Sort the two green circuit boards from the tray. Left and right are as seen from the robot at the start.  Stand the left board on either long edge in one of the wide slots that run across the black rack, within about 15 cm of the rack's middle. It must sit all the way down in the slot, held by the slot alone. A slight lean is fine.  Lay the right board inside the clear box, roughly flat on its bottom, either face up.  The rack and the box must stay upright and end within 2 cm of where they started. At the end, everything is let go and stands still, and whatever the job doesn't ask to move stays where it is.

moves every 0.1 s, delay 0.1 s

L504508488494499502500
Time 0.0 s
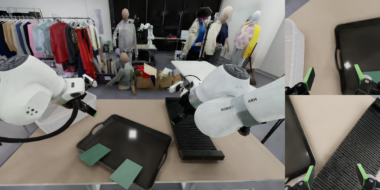C530 R545603374479586547574482565084e600492255 L438596373520583552587510451083e392494243

L508517475488499504500
L508511480491499504500
L506509483492499504500
L505516476488499505500
L507512480490499503500
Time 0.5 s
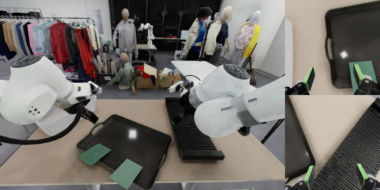C530 R545603374479586547574482565084e600492255 L441603363514592538587507451083e393494242

L508509484492499503500
L507517477489499504500
L508514480490499503500
L509509485492499502500
L506511482491499503500
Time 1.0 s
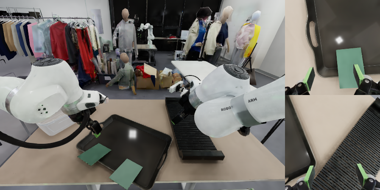C530 R545603374479586547574482565084e600492255 L445610352508597521587504452083e395493244

L508513480490499504500
L506505491495499502500
L503504493496499501500
L503506491496499501500
L505507489495499502500
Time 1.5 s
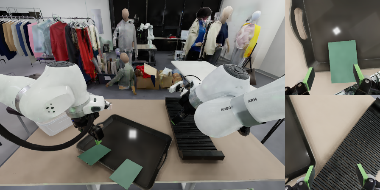C530 R545603374479586547574482565084e600492255 L447614345503599509588502453083e396493247

L505505493496500501500
L503503494497500501500
L502503495497500501500
L503504494497500501500
L504504494497499501500
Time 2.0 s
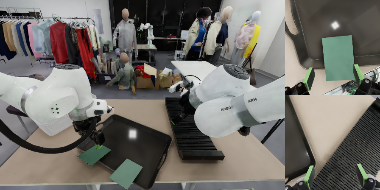C530 R545603374479586547574482565084e600492255 L448617341501600503588501453083e397493249

L503502496
L502500498
hold
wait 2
L503507498
L504514497
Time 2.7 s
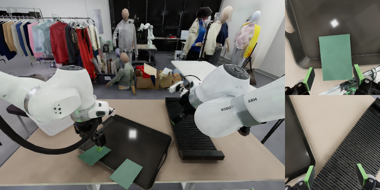C530 R545603374479586547574482565084e600492255 L449618340500600501589500454083e398493250

L504519498
L501518500
L500509501
L499508501
L499509501
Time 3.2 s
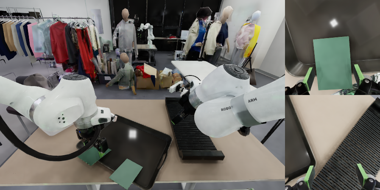C530 R545603374479586547574482565084e600492255 L451625339500600501589500454083e400493254

L499512501
L500508502
L499504502
L499505501
L499508501
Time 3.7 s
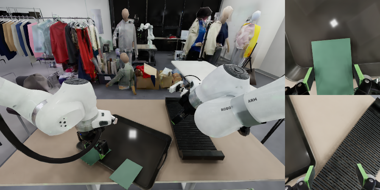C530 R545603374479586547574482565084e600492255 L451628339500600501589500454083e401493257

L499510501
L499507501
L499503501
hold
hold
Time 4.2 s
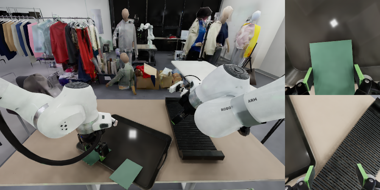C530 R545603374479586547574482565084e600492255 L451631339500600501589500454083e402493259

hold
hold
hold
hold
R491498498495506504495 L500500500499500500460
R482496495491511508495 L500500500499500500460
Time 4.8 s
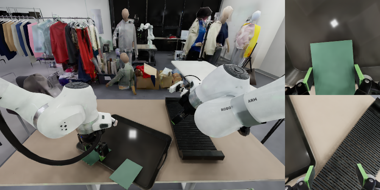C530 R545603374479586546575484564084e600492255 L450631339500600501589500454082e402493259

R475493495489512509491 L500499500499500500460
R477494495489513509500 L500500500500500500460
R478496495489513509492 L501485500500500499460
R477495495489512510500 L501470500500499499460
R486497498493507506500 L500473499
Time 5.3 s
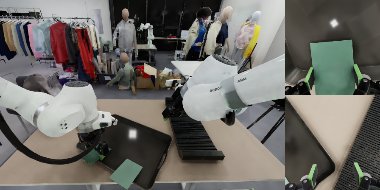C530 R534600370474590534589508545072e599492256 L451628340501600501589500454080e401493258

R487497498493507506500 L505480500497499496490
R483496496491511508500 L512486504495498492490
R476494495489512509491 L520482509493497487490
R477494496489513509491 L525484508492496485490
R478495495489513509489 L527489509491495483490
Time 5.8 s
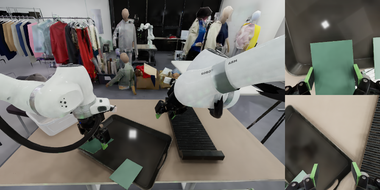C530 R525598368467591525593527524065e598492259 L456617342514599495590485459080e399493254

R477495495489513510500 L526490510491495483490
R477494495489512510492 L526487510492495482490
R477495496489512510495 L526487510492495482490
R477494495489513509492 L526488510492495483490
R477494495489513509500 L527488511492496483490
